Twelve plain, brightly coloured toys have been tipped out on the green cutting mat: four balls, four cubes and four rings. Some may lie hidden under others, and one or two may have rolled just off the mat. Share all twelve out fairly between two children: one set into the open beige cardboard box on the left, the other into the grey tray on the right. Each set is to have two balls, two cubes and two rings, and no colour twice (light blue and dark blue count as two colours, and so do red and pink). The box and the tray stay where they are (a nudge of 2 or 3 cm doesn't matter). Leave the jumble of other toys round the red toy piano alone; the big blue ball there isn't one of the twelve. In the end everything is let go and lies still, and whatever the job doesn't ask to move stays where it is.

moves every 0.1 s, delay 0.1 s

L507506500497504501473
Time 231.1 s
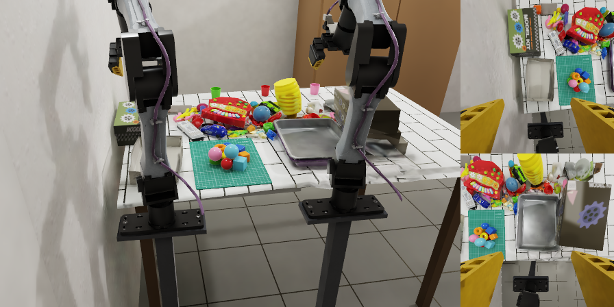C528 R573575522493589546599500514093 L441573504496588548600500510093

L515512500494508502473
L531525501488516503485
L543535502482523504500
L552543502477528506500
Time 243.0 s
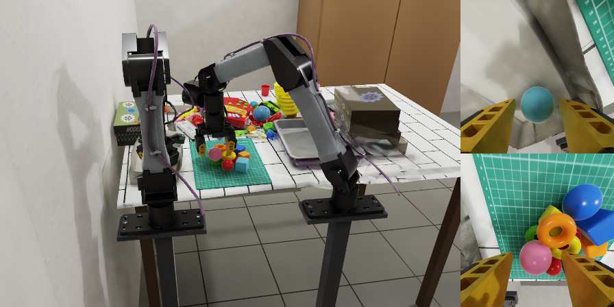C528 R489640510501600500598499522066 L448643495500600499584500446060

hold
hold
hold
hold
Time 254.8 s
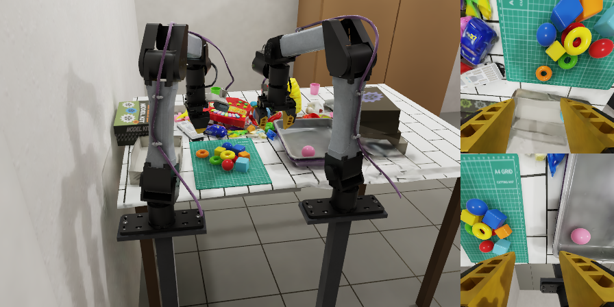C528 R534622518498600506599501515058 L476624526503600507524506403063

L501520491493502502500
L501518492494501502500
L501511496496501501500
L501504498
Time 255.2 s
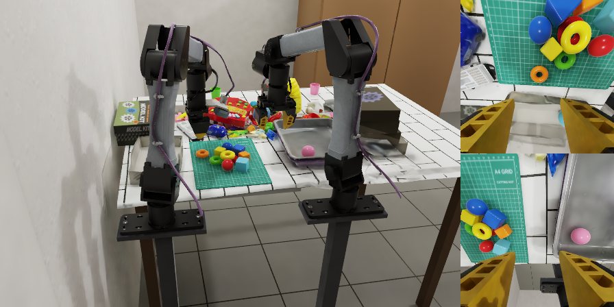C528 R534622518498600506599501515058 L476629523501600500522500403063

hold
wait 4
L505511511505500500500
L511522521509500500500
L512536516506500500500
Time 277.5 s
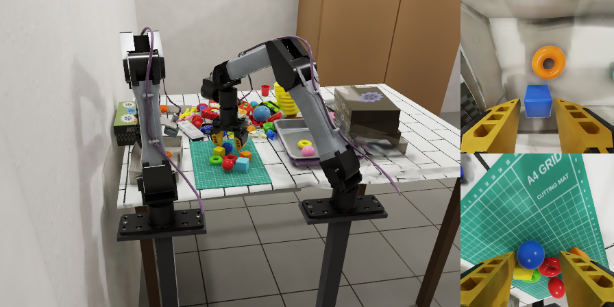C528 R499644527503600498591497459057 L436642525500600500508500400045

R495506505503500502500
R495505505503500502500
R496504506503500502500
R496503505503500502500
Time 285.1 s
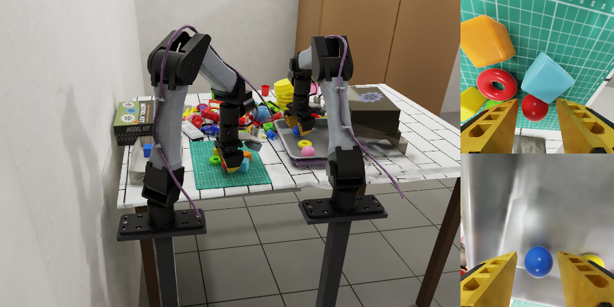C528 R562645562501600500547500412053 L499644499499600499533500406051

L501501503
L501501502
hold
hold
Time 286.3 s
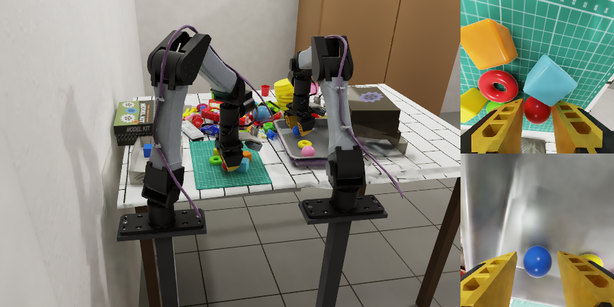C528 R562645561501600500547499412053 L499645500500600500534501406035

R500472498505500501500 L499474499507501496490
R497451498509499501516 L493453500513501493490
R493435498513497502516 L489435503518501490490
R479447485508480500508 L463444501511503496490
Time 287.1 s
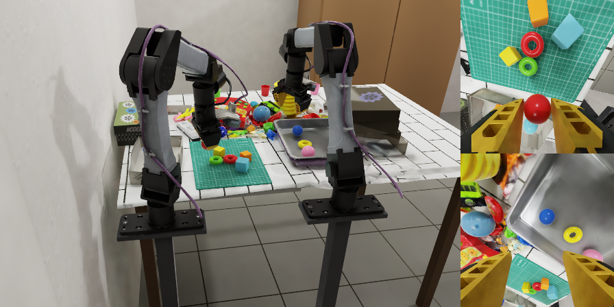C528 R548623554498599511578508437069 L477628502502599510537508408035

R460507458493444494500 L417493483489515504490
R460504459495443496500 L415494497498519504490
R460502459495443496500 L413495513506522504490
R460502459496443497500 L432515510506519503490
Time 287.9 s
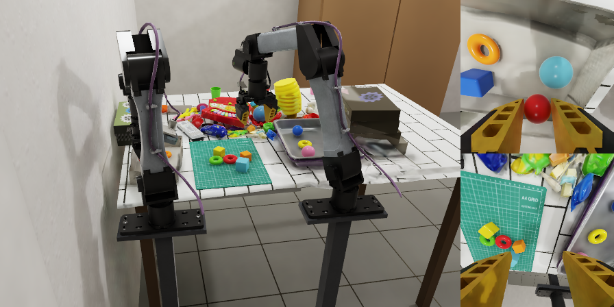C528 R517623529499600502589500546069 L438641498500600500524500403035

R461504461499442499500 L499514497500504500490
R461509469501450500500 L498506499
R461515478503459502500 L498502499
R478523485501474500500 L497500500
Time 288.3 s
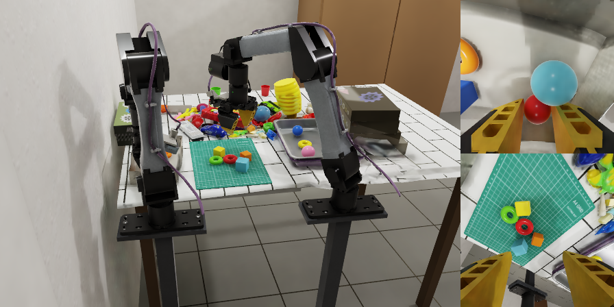C528 R502623516499600501550499587069 L438644498500600500523500403035

R492531490499486498500 L498499500
R500529496499494497500 L498499499
R500523501499497499500 L498499499
R496517504 L498499499
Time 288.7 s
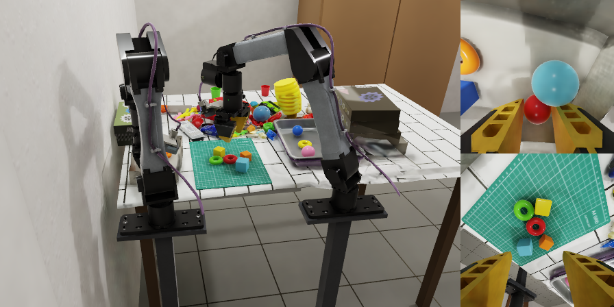C528 R502627513500600500543500590069 L438644498500600501521501402035

R496516504 L498499499
R497516504
R498516504
R498514503
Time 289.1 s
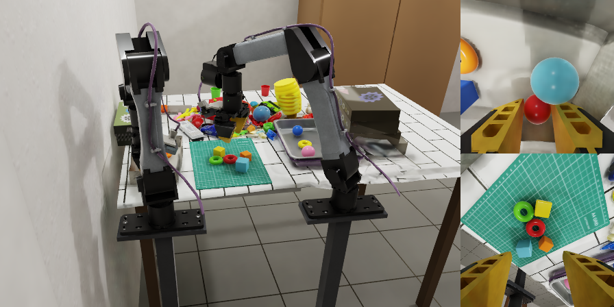C528 R502628514499600500542500591069 L437644498500600501521501402035

R498512503
R499509502
R500505501
hold
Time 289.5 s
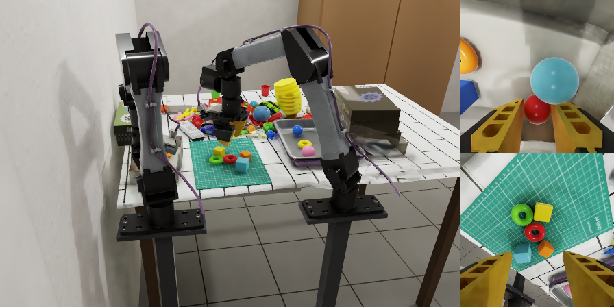C528 R501631514500600500541500591069 L437644497500600501521501402035

hold
hold
R492511505503501502500 L500499500500500499514
R483522511506501505500 L500499500500500499510
R488534507504501503500 L501499500500500499509
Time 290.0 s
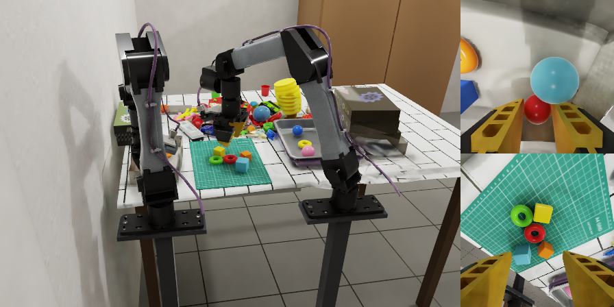C528 R500633515498600501541499591069 L437644497500600501521501402045

R494540500501500501500
R498533497500501499500
R499524497500501499500
R498514499
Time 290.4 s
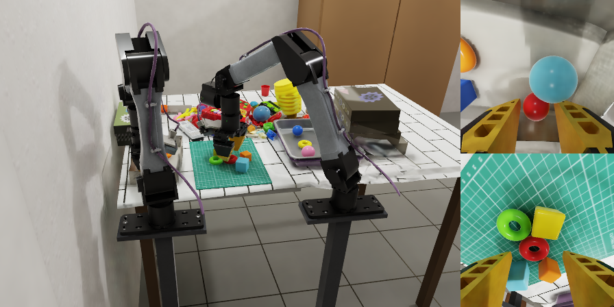C528 R501645514500600500541500591069 L437644497500600500521500402045

R499509498500501500500
R499505498
R498503499
R498502499
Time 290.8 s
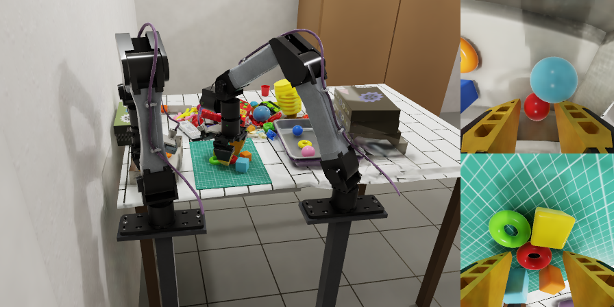C528 R501647514500600500541500591069 L437644497501600501521500402045

R499501499
hold
hold
hold
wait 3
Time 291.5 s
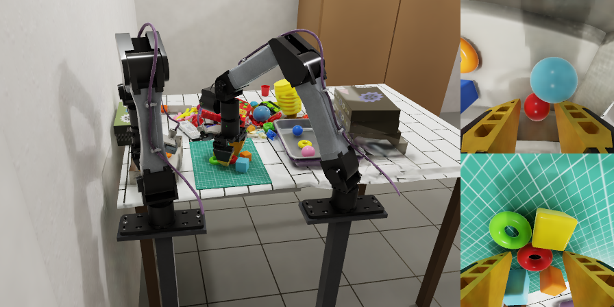C528 R500647514500600500542500591069 L437644497501600501521500402045

hold
hold
R500500500500500500460
R500500500500500500460
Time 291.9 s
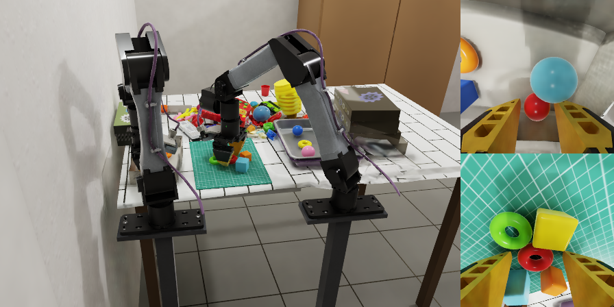C528 R500647514500600500542500591050 L437644497501600501521500402045

R500500500500500500460
R500500500500500500460
R500500500500500500460
R500500500500500500460
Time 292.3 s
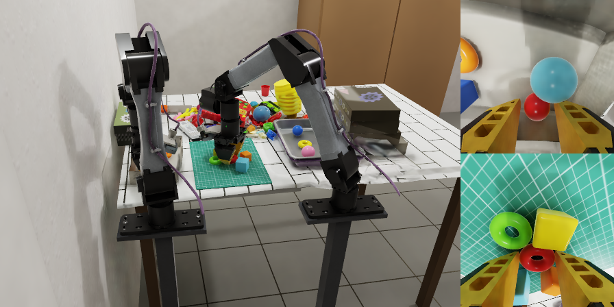C528 R500647514500600500542500591046 L437644497501600501521500402045

R500486499502499503490 L499490500503500502500
R501472499505498505490 L499480499506500503500
R507452501508497508490 L500466498511499505500
R512432504511496511490 L501454496515497506500
R537436510509491508490 L513451501511494503520
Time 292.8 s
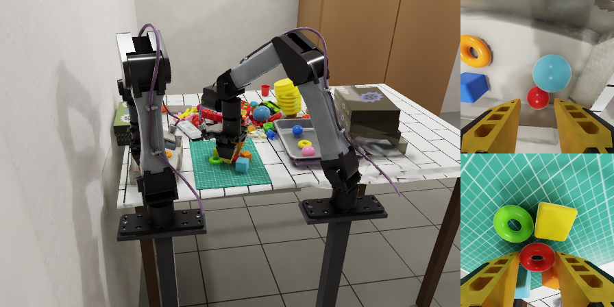C528 R501641513496600504541498591046 L437636498497599511521511403045

R564453512505487501490 L526455506505491500520
R590477512499484494490 L544471512497484496511
R597490508495480490490 L555485513493476493500
R593491505494476491490 L559498510487469494500
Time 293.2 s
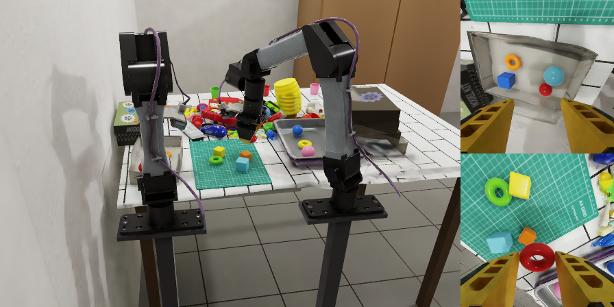C528 R526632520496600505533496594046 L452623504500599513528513405064

R589487504494474494490 L559504508485465495500
R588485504496473496490 L559502511489463498500
R589486502497472497490 L558499512493463500500
R588489511502469497490 L558500514496462500500
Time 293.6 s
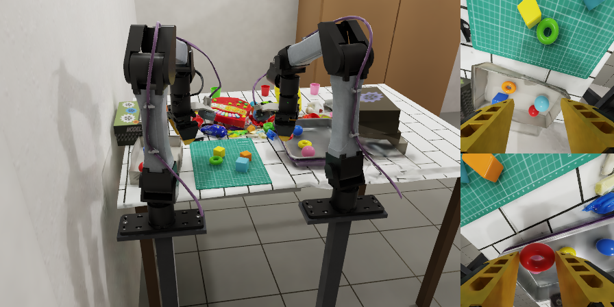C528 R551632525499600501519499598046 L471624508501600502548502412064

R587490520507465498490 L556502516498461500500
R572510517507471498490 L546510516501467500500
R557529513506479498490 L537516516502474499500
R530538501501485498490 L519519508501482500500
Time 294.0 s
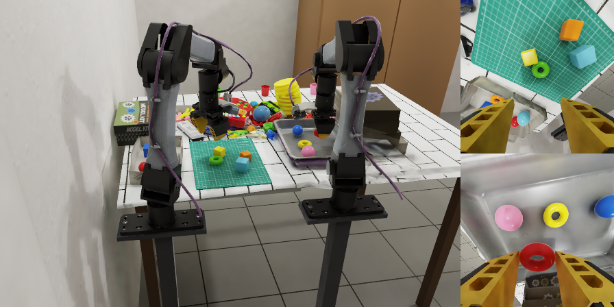C528 R577635528500600504501496600046 L488626511500600499569500427064

R512539495498489499490 L509520505501488501500
R504526494498492500490 L504513505502492500500
R503515495499495500490 L502511503502494500500
R503505499501496500490 L502510502501496501500
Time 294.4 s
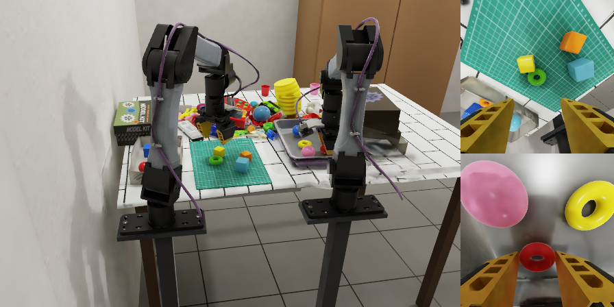C528 R579646526500600499493501600046 L489628512500600499574500433064

R502501500501497500490 L501510501501497501500
R502500499 L501510502501497501500
R502499499 L501509502
R502499498 L501508502
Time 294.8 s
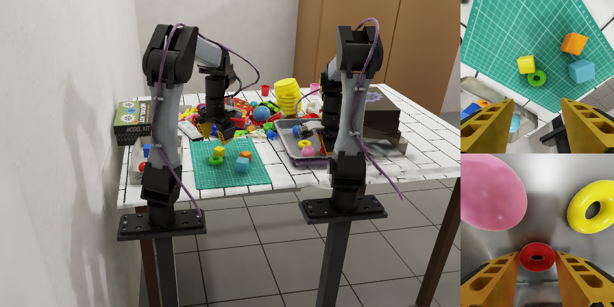C528 R580647526500600500492500600046 L490630512500600499576500435064

R502499498 L500505502
R502499498 L500502502
R502498498
R502498498
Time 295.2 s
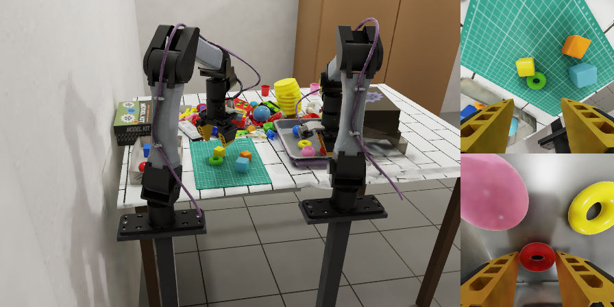C528 R580647526500600500490500600046 L490631512500600500576500436064

R501498498
R501498498
R500498499
R500498499
R500498499
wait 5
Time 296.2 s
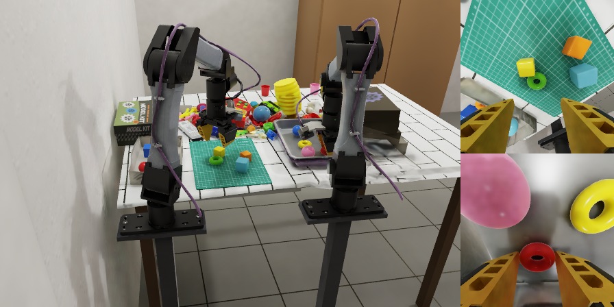C528 R580647526500600500490500600046 L490631512499600500576501436064

hold
hold
hold
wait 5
R500500500500500500518 L503511509503500498500
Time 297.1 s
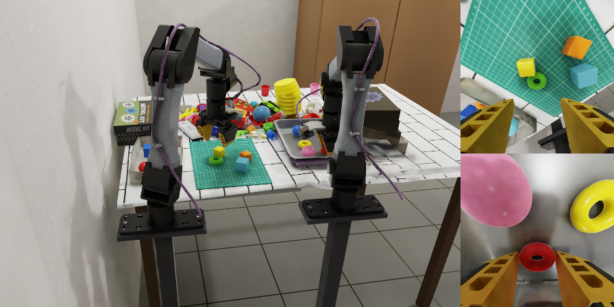C528 R580646525500600500490500600046 L490631512499600500576501436064

R500500500500500500518 L507522518507500497500
R500500500500500500516 L505534513505500498500
L502538506502500499500
L501531503
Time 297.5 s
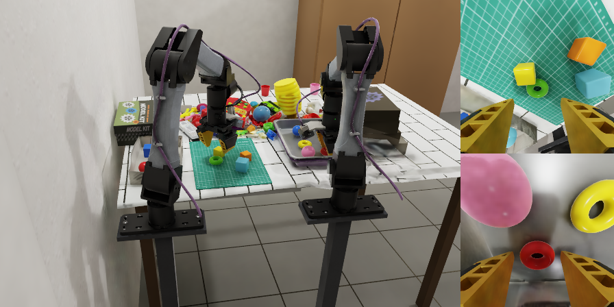C528 R580646525500600500490500600063 L490641512499600499576500436064

L501523503502500499500
L502514505503500498500
L501510505502500499500
L501506504
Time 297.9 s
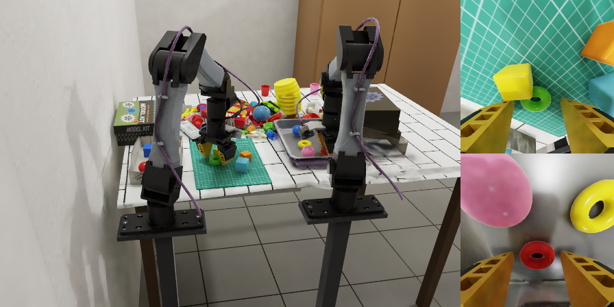C528 R580646525500600500490500600063 L490646511499600498576500436064

L501503504
L501502504
L501501504
L501501504
L501501504
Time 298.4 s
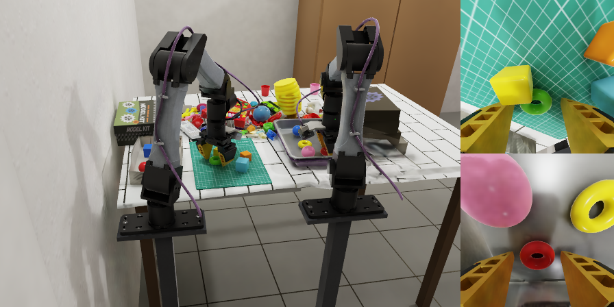C528 R580646525500600500490500600063 L490646512499600498576500436064

L501501503
L501501502
hold
hold
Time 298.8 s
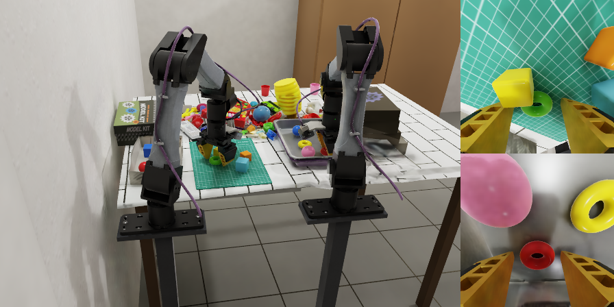C528 R580646525500600500490500600063 L490647512499600500576500436064

hold
hold
hold
L500500500500500500460
L500500500500500500460
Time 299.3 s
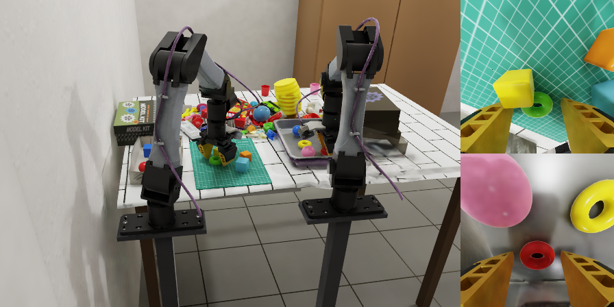C528 R580646525500600500490500600063 L490647512499600500576500436046

L500500500500500500460
L500500500500500500460
L499500500500500500460
L500500500500500500460
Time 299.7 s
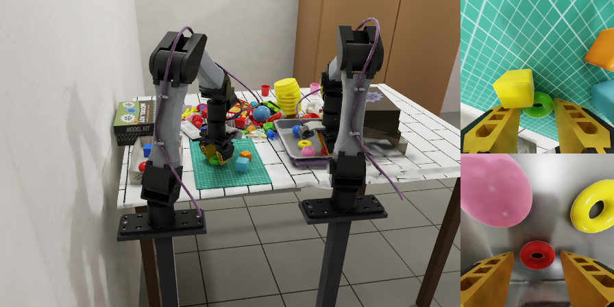C528 R580646525500600500490500600063 L490647512499600500576500436043

R500487499504500500500 L499487499504500498490
R500474497508500499500 L499474499507500497490
R499453498514500499500 L494455500513497495490
R498441501517500499500 L490437503517494493490
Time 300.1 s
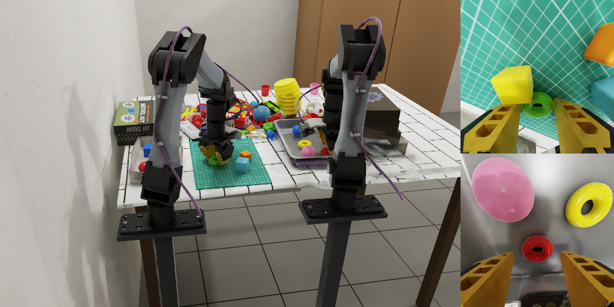C528 R580639525500600508490492599063 L490644511500600503576501436043

R476449494508491499500 L465443501510484496490
R455461487498481500500 L439459496499474500490
R433479481491472499500 L420480490488467502490
R425489475489468499500 L418486486484466502490
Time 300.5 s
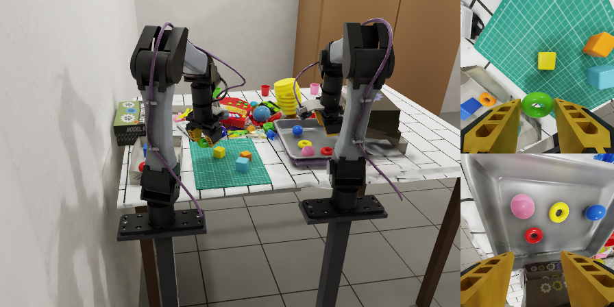C528 R569624523499599515476486596063 L474631513501600509588503453043

R425495471488467497500 L419489501495466500490
R426495472488467497500 L418494514504467500490
R425495476491468497500 L437516508504474500490
R425499475493468496500 L457535502502482500490
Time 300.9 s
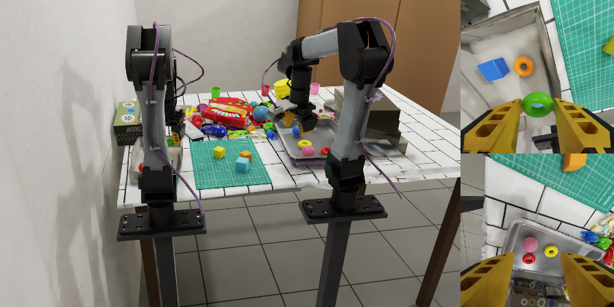C528 R541621512498600504437496578063 L446633513499600505599502489043

R424501474495468497500 L481541495499490499490
R423501475497468498500 L495539491497495499490
R428508484500474500500 L498522497499497499490
R432514490502479502500 L498512500501497500490
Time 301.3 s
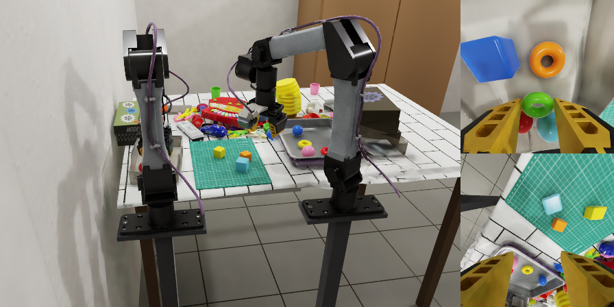C528 R518621504499600501415499553063 L444645509500600498600500492043

R458522493500487500500 L497505502502497500490
R476526497499493499500 L498502502502497500490
R486520502500497500500 L497500502501497500490
R489516503 L497499502501497500490
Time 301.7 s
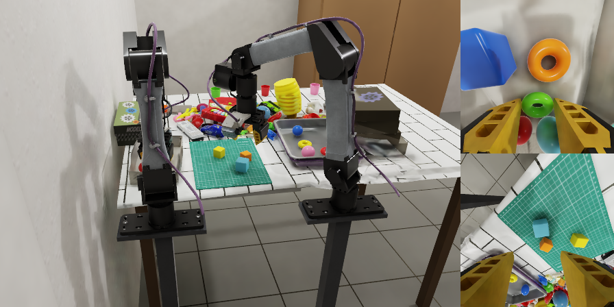C528 R512625501501600499412501547063 L444646509500600499600500492043

R490514503 L498499502501497500490
R490513503 L498498502501497500490
R491513503 L498498502501497500490
R492511502 L498498501
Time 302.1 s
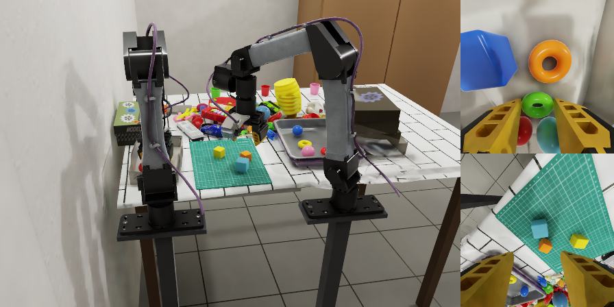C528 R511627502501600499412501547063 L444646509500600499600500493043

R494507501 L499498501
R496502501 L500498502
L500498502
L500498502
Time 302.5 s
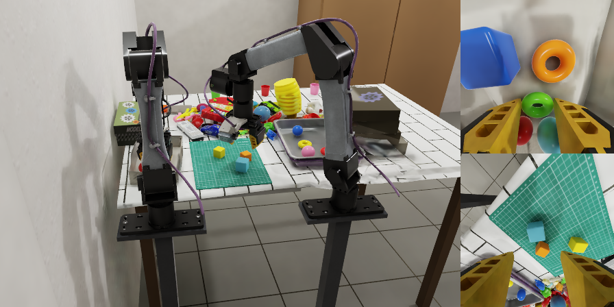C528 R510628502500600500411500546063 L444646509500600499600500495043

L500498502
L500498501
L500498502
L500498501
L500498502
L500499501
L500499501
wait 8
R492511504502500503500 L500499501501500500514
R483521510505500507500 L500499501501500500508
R488534505503500505500 L500499501500500500507
R495541499501500502500
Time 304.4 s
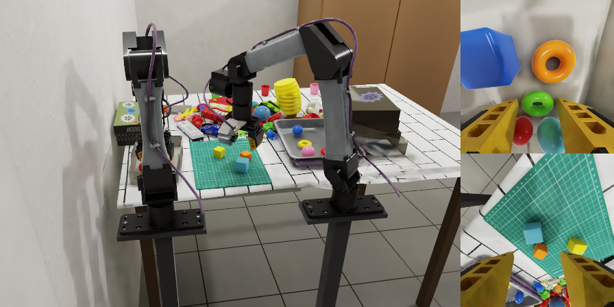C528 R508633503498600501411498546063 L444646509499600499600500495051

R499535497500500500500
R499527498
R498517500501500502500
R499512500501501501500
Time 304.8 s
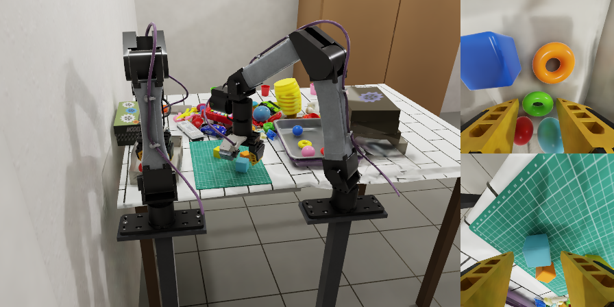C528 R510643501501600499411501545063 L444646509499600499600501495051

R498508500
R498506500
R498505500
R498504500
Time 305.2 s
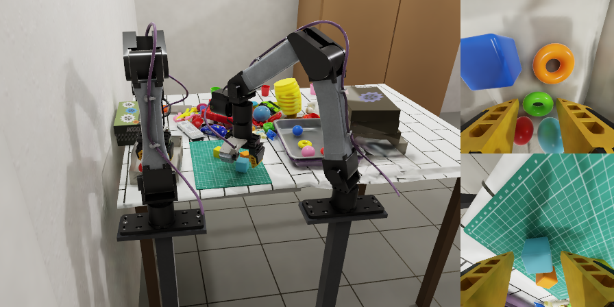C528 R510644501501600499411501545063 L444646509499600500600501495051

R499504500
R499503500
R499503500
hold
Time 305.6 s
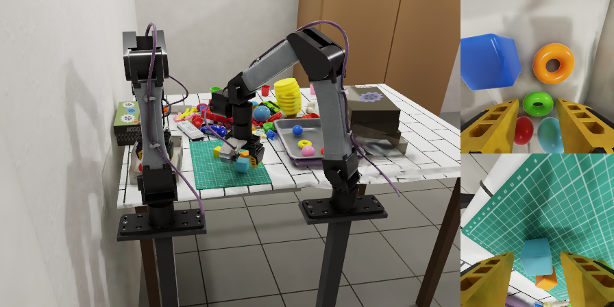C528 R510645501501600499411501545063 L444646509499600500600501495051

hold
hold
hold
hold
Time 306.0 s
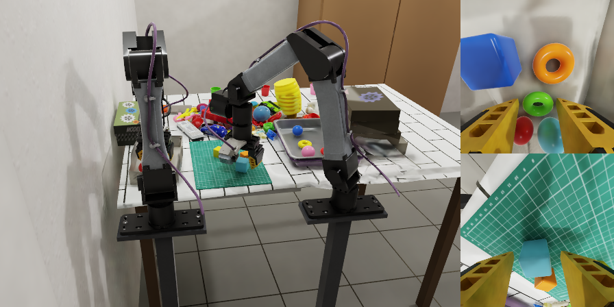C528 R509645501500600500411500545063 L444646509499600499600501495051

hold
hold
hold
R501500500500499500460
R501500500500499500460
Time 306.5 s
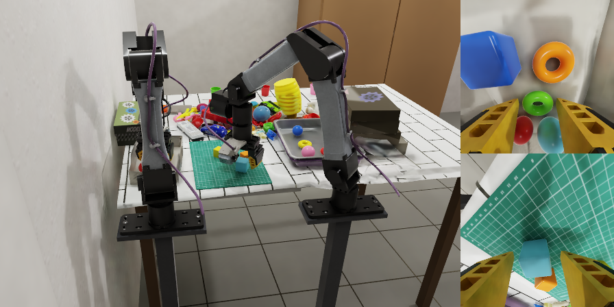C528 R510645501500600500411500546044 L444646509499600499600500495051

R501500500500499500460
R500500500500500500467
R500499500500500500467
R500499500500499500467
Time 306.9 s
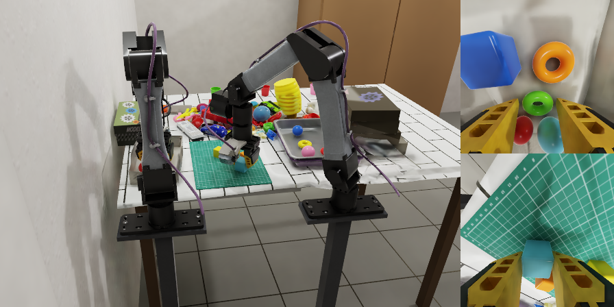C528 R510645501500600500411500546034 L444646509499600499600500495051

R500487500502500504490 L500492501504500501500
R500475500505500507490 L499483502507500501500
R504455504509502511490 L500471497510500502500
R505437510512504516490 L502464492511500502500
R525442525509513511490 L504457493510500502500
R548459536502522503490 L507456496508501502500
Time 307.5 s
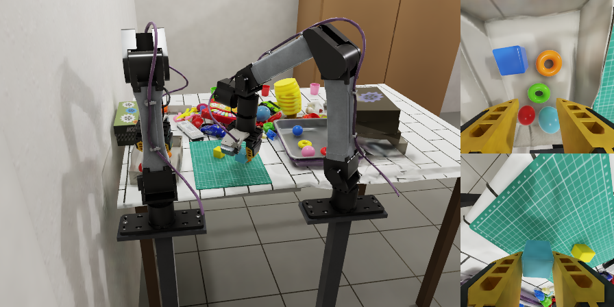C528 R510632503487599510413484547034 L443634510497599513600504495051

R567481543495528496490 L523466503500507500500
R569487543492528494490 L538472511495513499500
R566489542492527495490 L551484513491517499500
R565491541491526495490 L555498508486518499500
